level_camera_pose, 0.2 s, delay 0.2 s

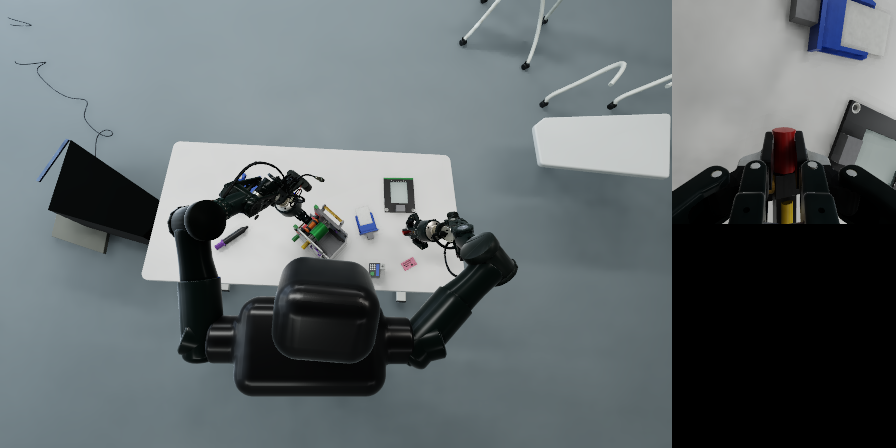R 279 1207 369, -34 90 26, -34 -37 86, 17. L -99 1109 388, 28 96 0, 71 -21 -68, 40. Camera 1283, 1 95 31, 100 -1 0
R570802342466590526466463586017 L475777347528596500571479432040

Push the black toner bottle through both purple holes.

R556796335462590521455462581000 L463777345530595508572483433041
